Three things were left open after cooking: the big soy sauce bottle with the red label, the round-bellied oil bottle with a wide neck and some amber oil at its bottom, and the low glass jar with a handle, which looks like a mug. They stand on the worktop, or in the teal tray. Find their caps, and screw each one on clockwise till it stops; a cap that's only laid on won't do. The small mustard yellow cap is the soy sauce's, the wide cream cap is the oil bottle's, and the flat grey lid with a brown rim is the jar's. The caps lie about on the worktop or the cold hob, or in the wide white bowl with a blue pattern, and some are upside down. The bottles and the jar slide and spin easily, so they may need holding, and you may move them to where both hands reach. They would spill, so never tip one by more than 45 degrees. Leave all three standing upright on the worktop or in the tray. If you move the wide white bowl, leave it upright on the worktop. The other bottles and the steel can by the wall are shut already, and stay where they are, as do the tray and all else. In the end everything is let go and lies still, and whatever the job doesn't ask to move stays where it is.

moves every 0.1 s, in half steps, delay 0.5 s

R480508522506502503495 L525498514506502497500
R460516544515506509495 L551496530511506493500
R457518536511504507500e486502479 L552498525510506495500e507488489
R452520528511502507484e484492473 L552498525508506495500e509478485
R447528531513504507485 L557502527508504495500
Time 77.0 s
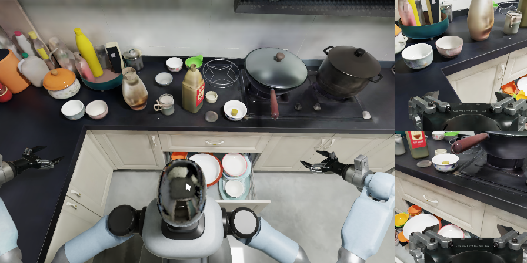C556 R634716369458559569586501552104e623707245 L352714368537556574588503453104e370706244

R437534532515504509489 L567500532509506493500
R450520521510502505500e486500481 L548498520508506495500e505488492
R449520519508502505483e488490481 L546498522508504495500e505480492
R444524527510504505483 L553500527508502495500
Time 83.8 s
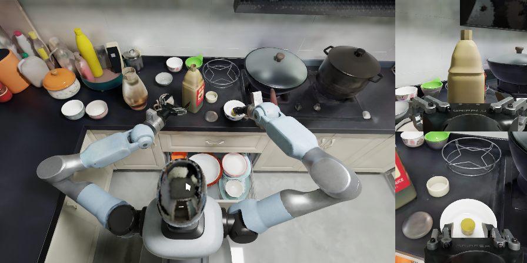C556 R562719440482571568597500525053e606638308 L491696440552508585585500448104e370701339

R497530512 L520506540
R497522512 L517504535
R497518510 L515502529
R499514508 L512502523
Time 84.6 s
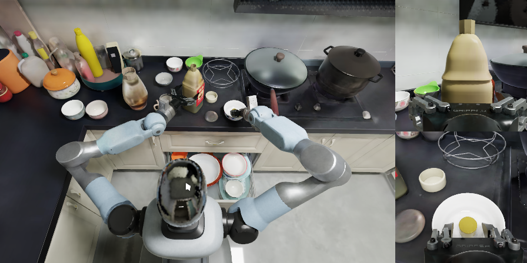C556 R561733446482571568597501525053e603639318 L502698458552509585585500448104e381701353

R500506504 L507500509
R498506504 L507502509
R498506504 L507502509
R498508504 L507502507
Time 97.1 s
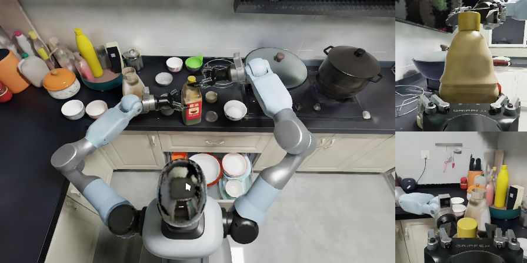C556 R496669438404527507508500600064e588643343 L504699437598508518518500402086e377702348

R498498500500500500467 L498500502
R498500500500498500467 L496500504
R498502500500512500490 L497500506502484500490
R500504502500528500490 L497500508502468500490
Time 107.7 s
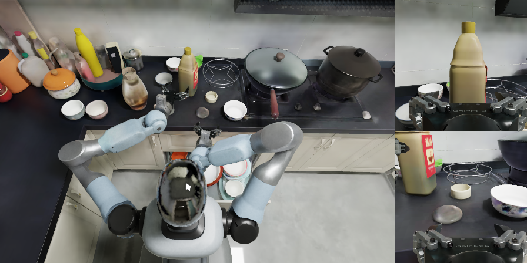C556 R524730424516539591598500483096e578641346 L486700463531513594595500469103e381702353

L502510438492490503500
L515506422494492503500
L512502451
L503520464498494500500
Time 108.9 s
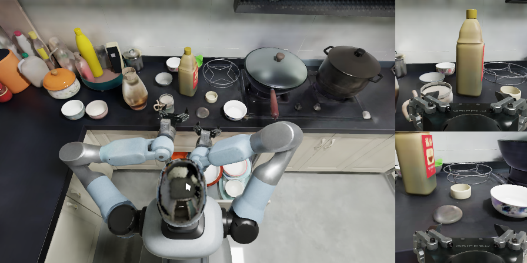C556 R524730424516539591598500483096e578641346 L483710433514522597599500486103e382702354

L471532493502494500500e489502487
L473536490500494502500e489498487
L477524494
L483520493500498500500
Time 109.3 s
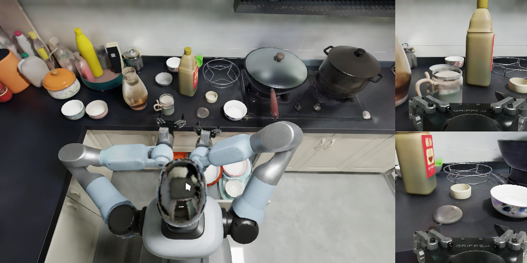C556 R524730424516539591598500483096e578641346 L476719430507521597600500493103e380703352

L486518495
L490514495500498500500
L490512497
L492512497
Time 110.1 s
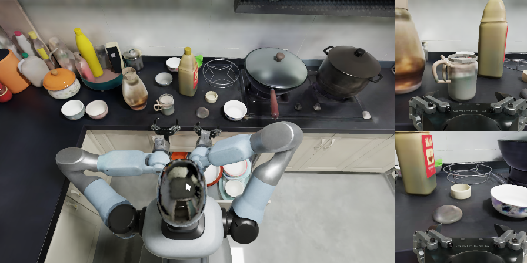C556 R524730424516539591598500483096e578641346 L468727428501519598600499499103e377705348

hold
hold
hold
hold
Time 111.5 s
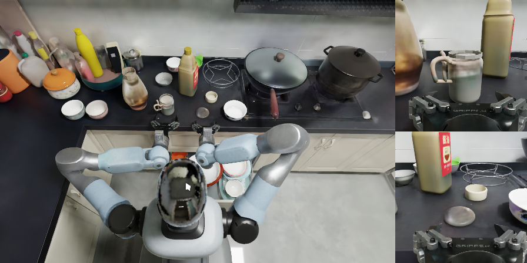C556 R519732433497539592600500504096e587646346 L467731441502518598600500498103e377706348

R499514532 L498508518
R496514528 L499508516
R496510522 L499506514
R496508518 L499506510
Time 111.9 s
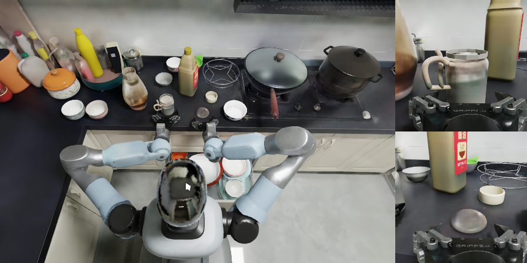C556 R516736441485539591599500517096e594652347 L466733451501518598600500499103e380706351

R497504510 L499504506e507492507
R499504508 L500504502e505492506
R497504508
R497504510
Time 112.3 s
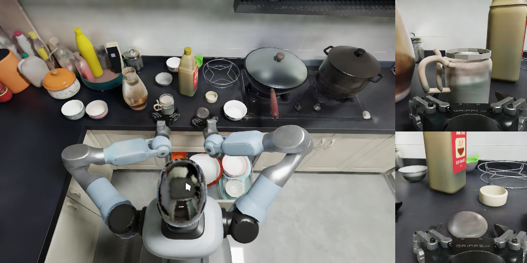C556 R516739447485539591599500516096e593654349 L466734454501518598600500499103e380706352

R495504510
R497504510
R497504508
R498504504500498500460 L500502502500498500460
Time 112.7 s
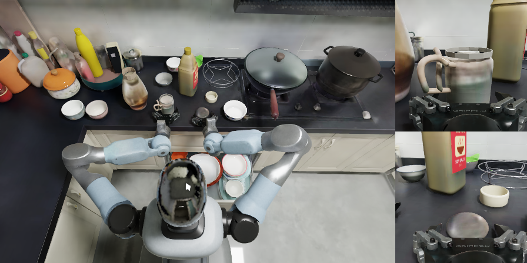C556 R516740449485539591599501516096e592655351 L466734455501519598600500499103e381705352

R498502500500498500460 L500500502500498500460
R500502500500500498460 L500500500500500500460
R502502500500500498460 L498500500500500500460
R500502500500500500460e506508501 L498500500500500500460
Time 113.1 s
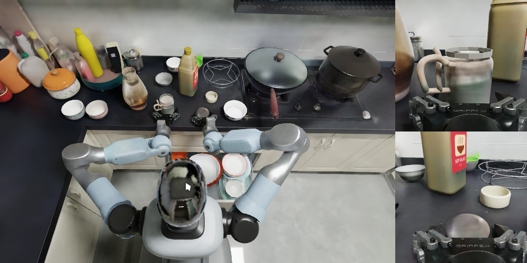C556 R516740451485539591599500516096e592655351 L466734455501519598600500499103e381705352

R502502500500500500460e508508501 L498500500500500500460
L498500500500500500460
hold
hold
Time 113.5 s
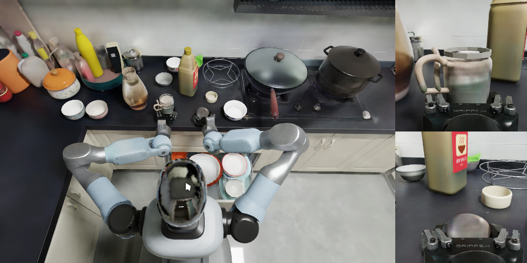C556 R515740451484539591599500517078e592656352 L466734455500519598600500500068e381705353

hold
hold
hold
R496474500500490500490 L504500500500514500490
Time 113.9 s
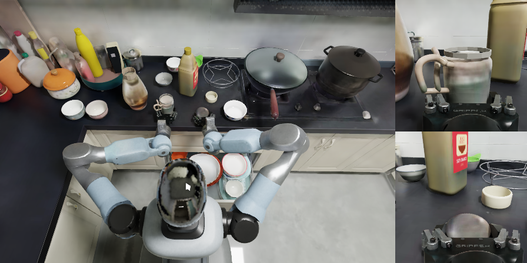C556 R515740451484539591599500517078e594656350 L466734455500519598600500500068e379705351

R492448499500480500490 L506500499500530500490
R482428502502472502490 L498500498500532500490
R472430500502466502490 L500500498500530500490
R486452505504480502490 L500500498500518502490
R480456506504480500490 L496500500500518502490
R456454500502468500490 L506500499500528500490
R475454508504480502490e515506489 L492500505500516500490
R471458509502480502490e510508497 L494500503500518500490
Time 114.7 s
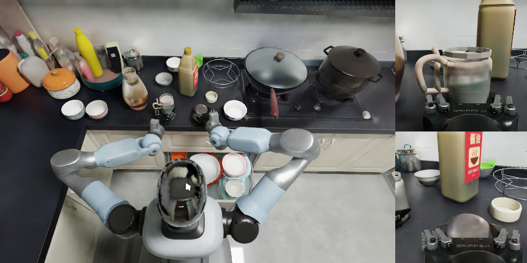C556 R510730450465539585593500538078e600654343 L469734455524519595597499476068e372704342

R448456503500468500490 L506500497500530500490
R469462509502480500490 L488500505500516502490
R471464511502478500490 L491500507500518502490
R450460502500464500490 L506500497500532500490
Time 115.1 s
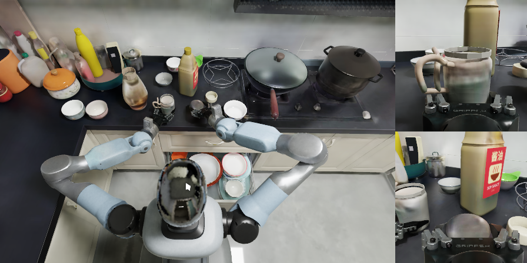C556 R505722451452538579586500552078e604654339 L468734455537519591593500462068e367703334

R451452510502464500490 L492500505500530500490
R453458512502464498490 L491500507502530500490
R447466509500464498490 L494500505502532502490
R445468511500466500490e460514548 L495500507500530502490
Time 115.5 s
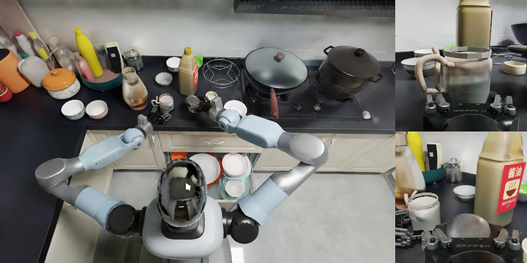C556 R496716450437539567573500568078e604654340 L471734453555519582583499444068e365703330

R439474509502464500490e455522554 L495500507500530500490
R439480509502464502490 L494500505500530500490
R463486509502480502490 L493500509500516502490
R471492511502484502490 L493502511
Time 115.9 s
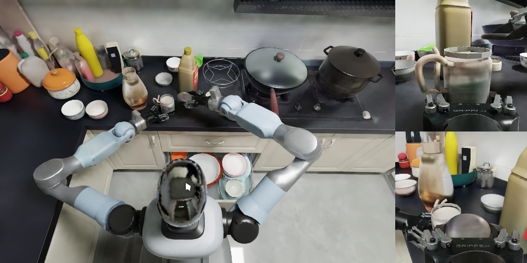C556 R484708449421540546551500586078e598655346 L472734451574518565566500425068e365702331

R462496499500476502490
R460500502500476500490
R481496508502488500490
R485498507502490502490
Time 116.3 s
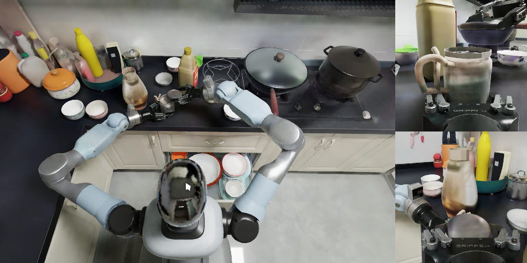C556 R473705450412540526528500596078e587659356 L471734452585519549550499414068e368702335

R482504500502484502490
R480508500502484500490
R486502503502488500490
R490500503502490502490
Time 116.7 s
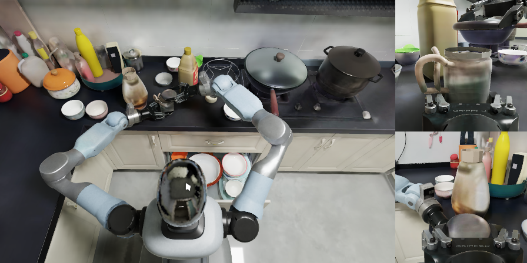C556 R467706449409540514516501599078e581662362 L471734452585519549550500414068e368702335

R494504503500492500490
R496508502
R496506502502496500490e497520510
R496510498502494500490e497524512
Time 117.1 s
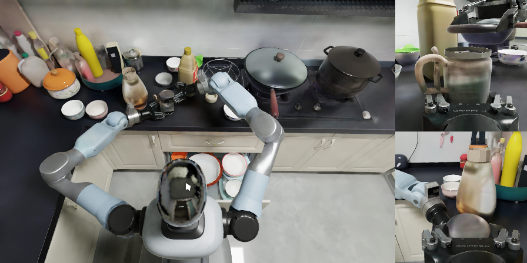C556 R464707449408539505505500600078e576665366 L471734452585519549550500413068e368702335

hold
hold
R498496498
R498496498
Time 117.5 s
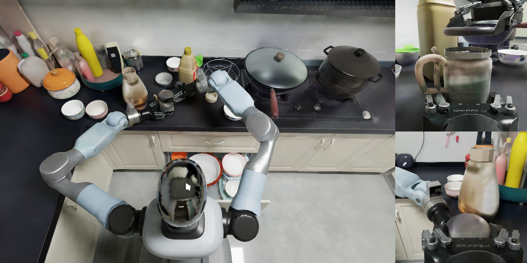C556 R463709449408540501501499600078e573668368 L471734452585519549550500413068e368702335

hold
hold
R498498498
R498498498
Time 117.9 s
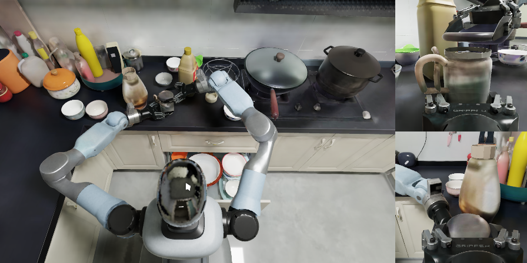C556 R463709449408539500499500600078e573670369 L471734452585519549550500413068e368702335

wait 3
R500504502498498502490
R500508504
R501520506
R500524502
R500526502
R500526500
R500524500
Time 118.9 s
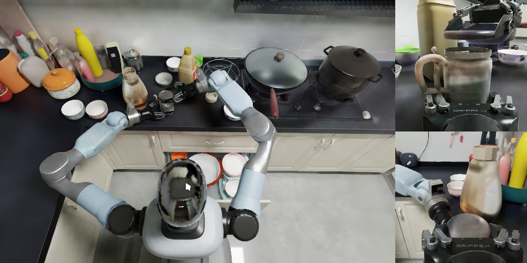C556 R463710449408538498498500600078e572671370 L471734452585519549550500413068e368702335

R502518500e510514501
R502512502500514498490e535498489 L498500502500484500490
R502512504498526498490 L497500506500468500490
R503512494498528498490 L500500496500466498490
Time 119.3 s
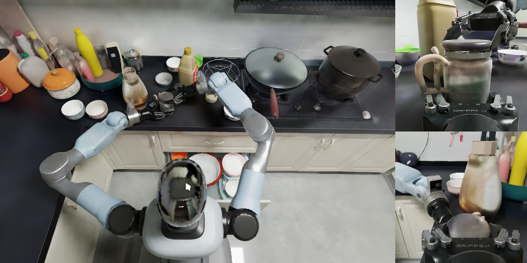C556 R462713450407538498498500600078e573673370 L471734452585519549550500413068e368702335

R503512494498528498490 L500500496500466498490
R503512492498528498490 L500500496500466498490
R503512494498528498490 L500500496500464498490
R505512493498528498490 L500500496500464498490
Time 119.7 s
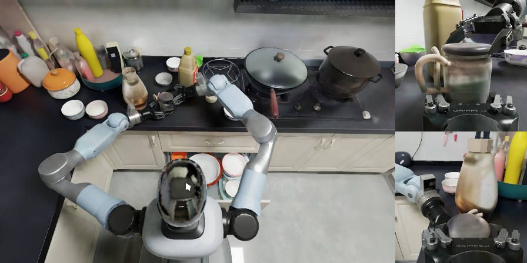C556 R462714451408538508508499600078e577672368 L471734454578519560561500420068e367702333

R505510493498528498490 L500500496498466498490
R506506495498528500490 L498500496498466498490
R504504496498528500490 L496500498500464500490
R501504494498514500527 L500500498500480498490
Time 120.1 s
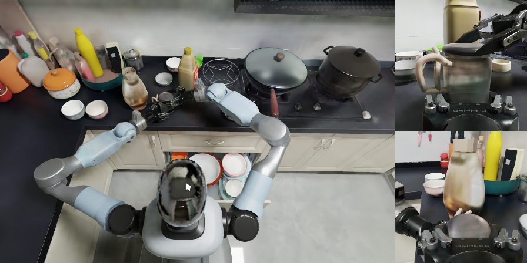C556 R462714452412538528529499596078e586668363 L469734455559518579580501440068e365702331

R501504494500502498527e508508499 L504500496
R502504498500500500523
R502504498498500500508
R502506498
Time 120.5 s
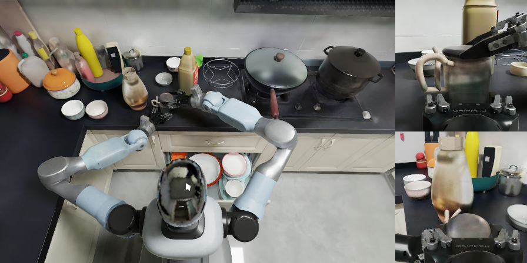C556 R463715452419538546549500587078e589665359 L468734455535518592593501464068e367703334

hold
hold
hold
hold
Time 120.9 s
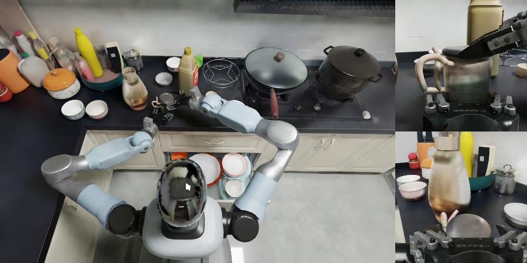C556 R463715451420539546550500587103e591666359 L468734455534518592594500465068e368703336

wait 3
R500500500500488500500 L504500500500516500490
R498500500500476500500 L506500497500532500490
R503500510502476500500 L488500505500532502490
R505502510502474500500 L489500507500532502490
R505502508500474500500 L491500507500532502490
R505502512500476500500 L491500507502532502490
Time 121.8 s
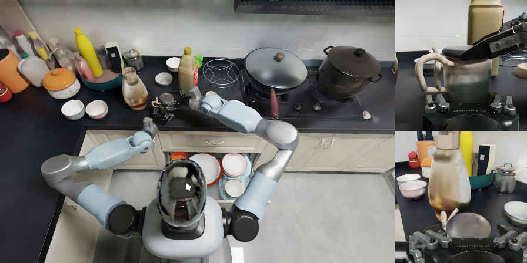C556 R462715450418539542546501589103e590666360 L471734454541518590591499459068e367703334

R503500510502474500500 L489500507502532502490
R505502510502474500500 L491500507500532502490
R505500512502474500500 L491500507500534502490
R505500512500474500500 L493500509502534502490
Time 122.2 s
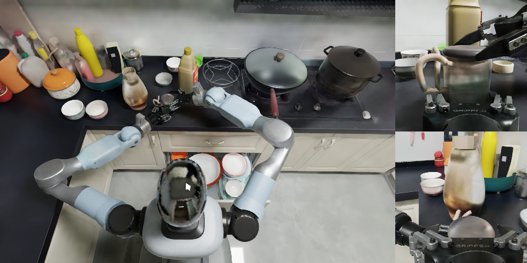C556 R462715449411539524526501597103e586669363 L472734452563519575577499436068e365703330

R503498516502488500460 L487500515502516502490
R504500518502502500460 L487500515
R503500506500502500460 L496500504
R502500502500500500460
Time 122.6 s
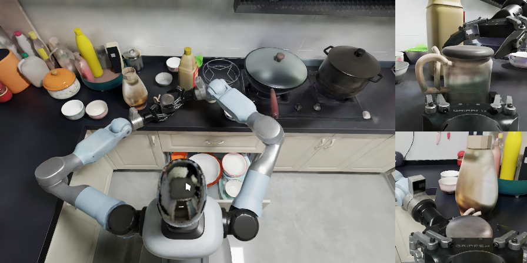C556 R462716448408539503504501600103e579673368 L473734450582519554556499417068e366702332

R500500502500500500460
R500500502502500500460
R500502504502512500490 L497500506500484500490
R501504506500526500490 L495500508500468500490
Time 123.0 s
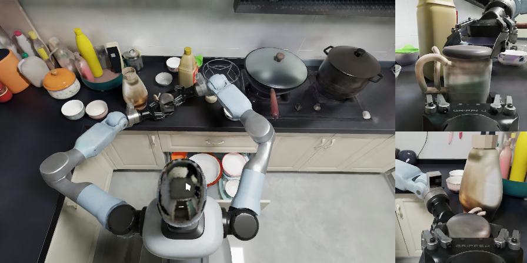C556 R462716449408539499499501600079e573676371 L471734452585519549550499413068e368702336

R503504494498528500490e562486470 L498500498500464500490
R503504492500526500490e556492473 L500500496500464500490
R501504492500526500490 L498500496498464500490
R499504494500528498490 L496500498498464500490
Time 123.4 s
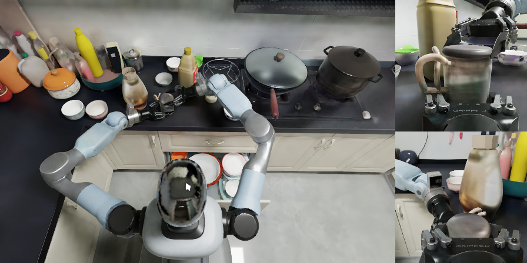C556 R462716451408538503503500600079e576675370 L471734453583518553554500416068e367702334

R501504494500526498490 L496500498500466500490
R502504496500526498490 L498500500500464500490
R502504498500528500490 L498500500500464498490
R504504496500528500490 L498500498500464498490
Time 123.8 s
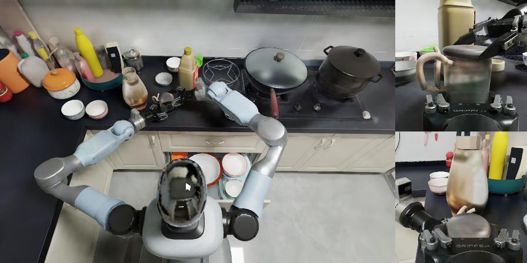C556 R462716451410538522524500597079e586672365 L470734454564519574575500434068e365702330

R504504496500516498525 L500500498500480500490
R501504494500502498525
R500502498500500500522 Le498510498
R500502500500500500508 Le498510498
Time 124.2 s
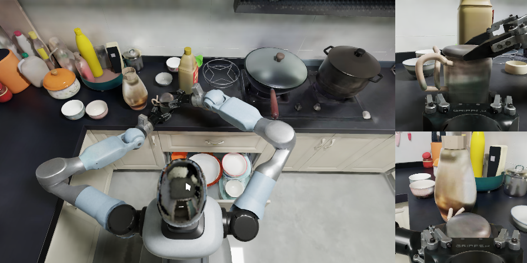C556 R462716452417538541544500590079e590670361 L468734455542519589591500458068e366703333

hold
hold
hold
hold
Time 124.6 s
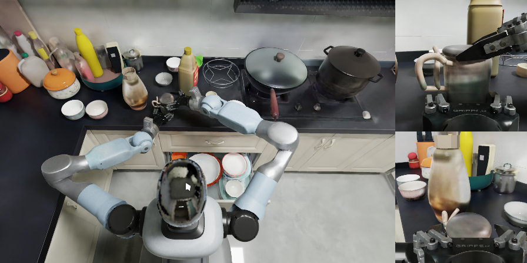C556 R463716451420538546550500587102e592669360 L468734455534519592594500466068e368704336

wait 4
R502498498500488500500 L504500500500516500490
R502494496500476500500 L506500497500532500490
R507494509500474500500 L492500503500534500490
R505496510500474500500 L492500505500534500490
R505500512502476500500 L492500505500532500490
R505498512502476500500 L490500505500532500490
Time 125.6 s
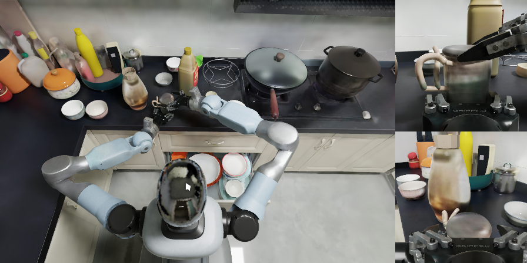C556 R462716450418538542546500589103e591669360 L471734454540519590591500460068e367704334

R503498510500474500500 L492500505500534502490
R505496512500474500500 L491500507500532502490
R505498514502476500500 L493498507500532500490
R505498514502476500500 L495498507502534500490
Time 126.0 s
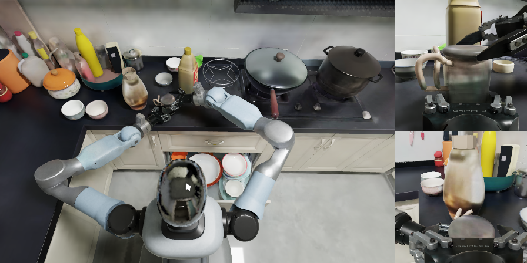C556 R462716449411538524526500597103e587671363 L472734452563519575577499436068e365704330

R503498514500488500460 L491500511502518500490
R504496518502500502460 L489500513
R503496506502500502460
R500498500500500500460
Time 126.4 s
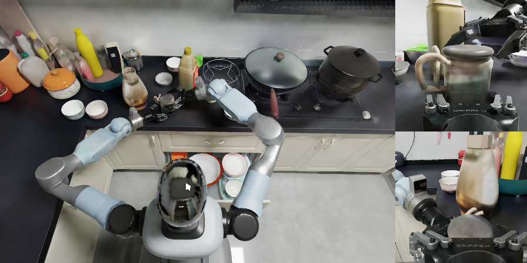C556 R462716448408539504504501600103e580675368 L472734451581519555556499417068e366703332

R500498500500500500460
R500498500500500500460
R500500500500512500490 L500500504500484500490
R500502502500524500490 L497500506500468500490
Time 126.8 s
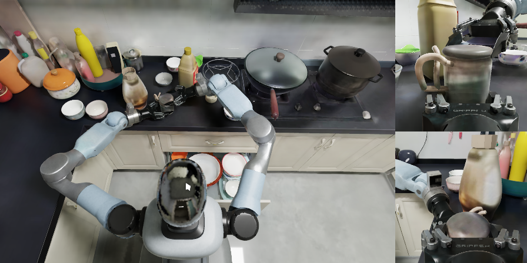C556 R463716450408538499499500600079e575677371 L471734452585519549550500413068e368703335

R499502494498528500490 L500500498500464500490
R500502496498528500490e554492473 L498500498500464500490
R499502494500528500490e548496476 L500500498498466500490
R497500494500528500490 L500500498498464500490
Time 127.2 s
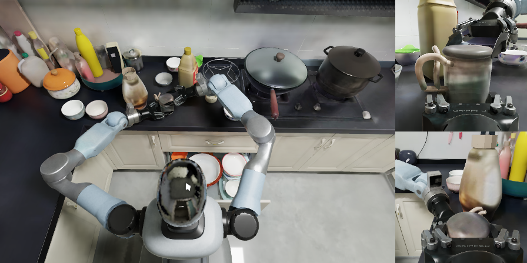C556 R463716451408538503503500600079e577677370 L471734453582518553554500416068e367703334

R497500492498526498490 L500498498500464500490
R495502488498524498490 L502498498500466498490
R495502488500526500490 L500496498500466498460
R495500490500526500490 L500496500502464500460
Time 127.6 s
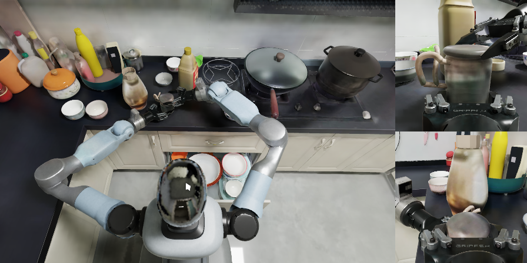C556 R463716452411538526528500596079e587674364 L469735455562519576578500437069e365704330

R495500488498514500525 L502494500502480500460
R497502488498502500525 L504496498500496500460
R495500492500498500522 L500496500500500500460
R498498498500500500508 L500494500
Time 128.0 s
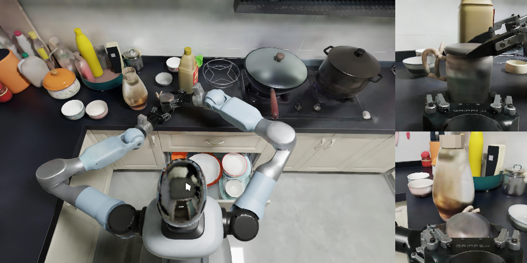C556 R464716453417538542545500589080e592672361 L468735455542519589590500457069e366704332

L500494500
L500496500
L500494500
L502494500
